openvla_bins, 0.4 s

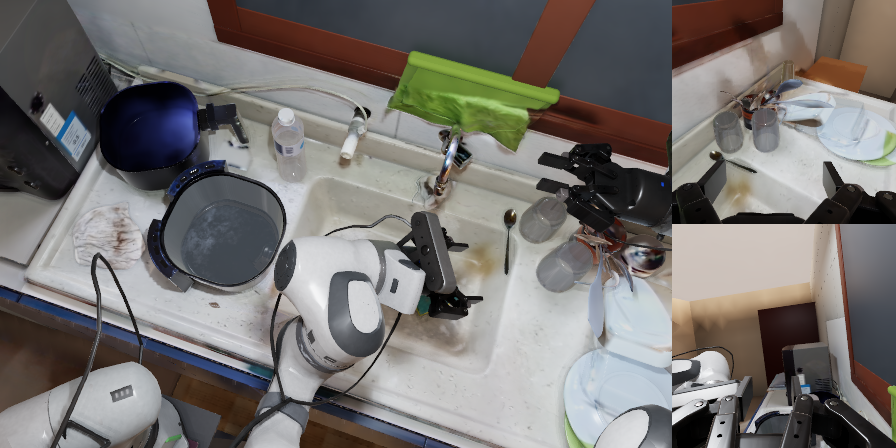R 298 -73 794, -97 -25 -5, 20 -85 48, 40. L 226 82 938, 85 8 53, 16 90 -40, 88. Camera 1193, 0 -37 -93

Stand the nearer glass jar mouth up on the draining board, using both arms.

128 128 128 128 128 128 115 169 135 151 132 138 134 255
